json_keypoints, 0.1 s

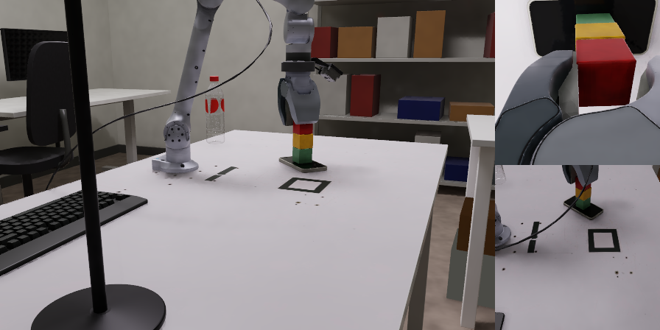R 287 144 123, 0 0 -100, 71 -71 0, 53. Camera 650 -1053 304, -38 89 -23, 92 39 -1
{"arm": {"points": [287.1, 144.6, 242.8, 261.0, 170.1, 122.7, 313.0, 118.3, 122.9]}}

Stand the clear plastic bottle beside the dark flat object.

{"arm": {"points": [285.3, 147.2, 263.6, 258.7, 173.3, 143.5, 312.0, 120.6, 143.7]}}
